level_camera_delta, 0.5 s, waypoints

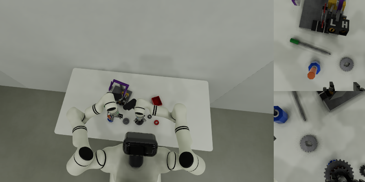R 26 1178 250, 0 100 1, 79 0 61, 28. L -133 1098 253, 0 100 0, 98 0 -20, 42. Camera 1282, 1 92 38, 100 -1 0

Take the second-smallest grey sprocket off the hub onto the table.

R505453502500502500472 L500500500500500500501
